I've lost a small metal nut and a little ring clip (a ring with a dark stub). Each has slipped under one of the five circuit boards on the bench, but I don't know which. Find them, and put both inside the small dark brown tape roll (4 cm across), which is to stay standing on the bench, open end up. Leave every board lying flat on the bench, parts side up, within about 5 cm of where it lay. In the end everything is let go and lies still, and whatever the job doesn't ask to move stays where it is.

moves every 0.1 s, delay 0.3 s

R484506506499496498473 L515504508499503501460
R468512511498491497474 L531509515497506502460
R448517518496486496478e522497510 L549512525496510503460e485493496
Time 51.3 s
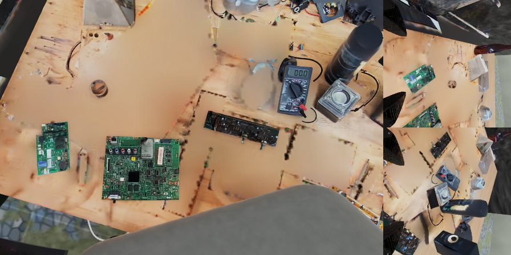C573 R613696284465560572590501543093e587636170 L393695277527560576594500467093e436640167

R441521522495484494490e528498516 L557514530495512504471e476492498
R434523521495481494500 L564516528494515504486
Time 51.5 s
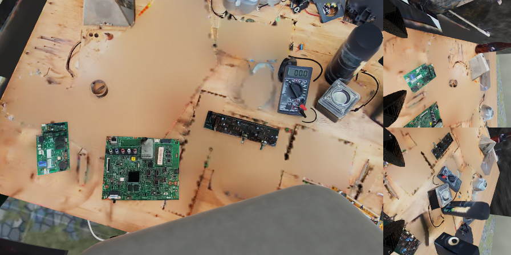C573 R608698286463562569588500548076e588636171 L398697279528562573593501464071e435640167

R433523522496482495500 L565516529495514504493
R434521524496482495500 L564514532496513504500
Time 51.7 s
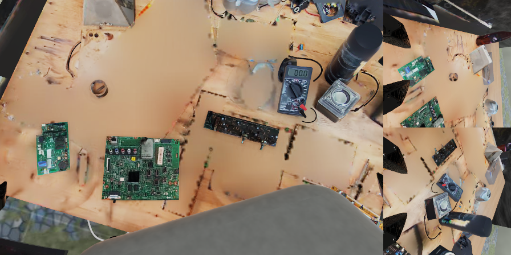C573 R600701290460565565584499554068e591636173 L405699284530564571591502459053e433639167

R434521523496482494500 L564513532496513503500e477510530
R436521523496483494500 L563513532495514503500e477512538
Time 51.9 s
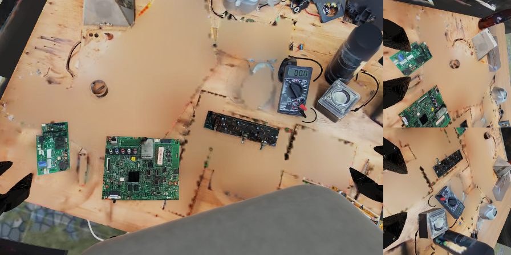C573 R585708296454570555575497566067e597638180 L420704290535570563586504449044e428640171

R435521523496483495500 L563514531495514504500
R435521524496482494500 L564514532495514504500
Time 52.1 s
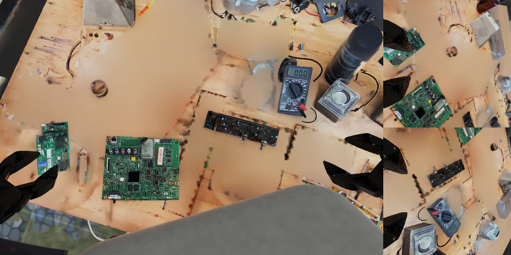C573 R576711299452573548568497573067e599640186 L429707294537572559583504444043e426642175

R436521524496482494500 L563514531495513504500
R437520523496483494500 L562514531495513504500
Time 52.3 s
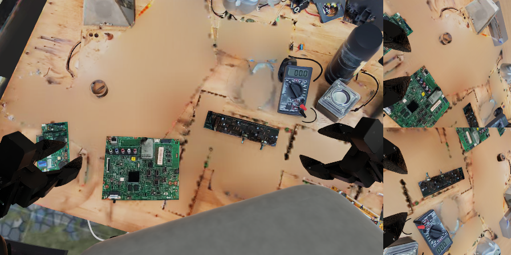C573 R564716304450577540559497580067e600643196 L441710299539575553577504436043e422644182

R440520522496484494500 L563515530495514504500
R452515518497487496500 L562515531495514504500
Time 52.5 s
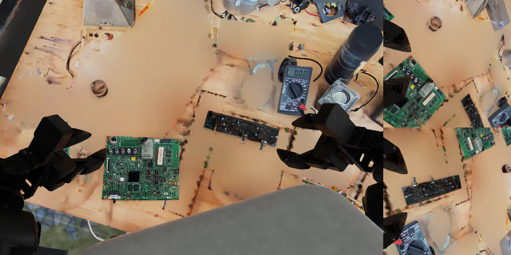C573 R548722310449581529546497589067e598647211 L456714306541579545570504428043e422648196

R466511514498490497500 L563514531495513504500
R484506507499495498500 L560514530495512504500
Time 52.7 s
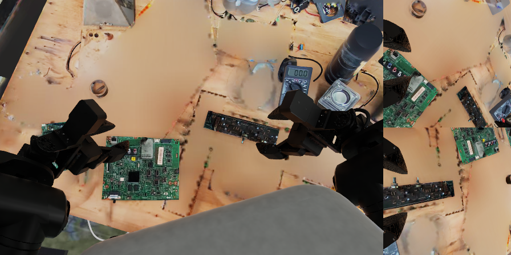C573 R537726314450584520536499593067e593649222 L468717311542582538563503422043e424651208

R493501503 L558513529495512504500
L544511523496509503500
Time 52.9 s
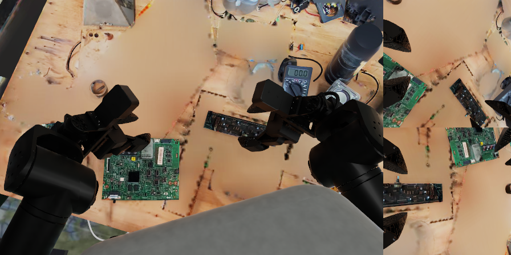C573 R531728317450585517531499595067e590650229 L477720316543584533557503418043e427652217

L534507518498507502500
L516504508499504501500
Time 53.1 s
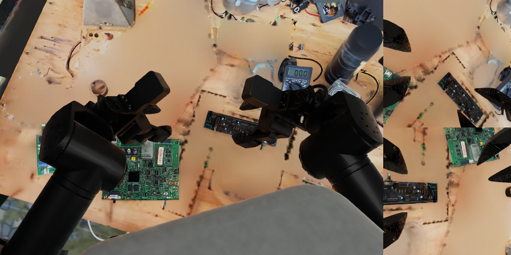C573 R528729318450586515528500596067e588650232 L491724322543587524549500413043e434652231

L507500503e499496509
Le496498504
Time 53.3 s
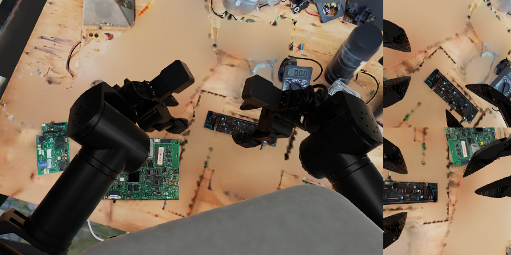C573 R529729318450586515528500596067e588650232 L497725325543588522545500411043e438651237

L498501501
hold
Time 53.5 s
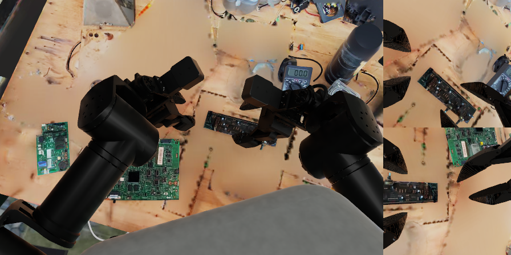C573 R529729318450586515528500596067e588650232 L501725326543588520543499410043e440650240

hold
hold
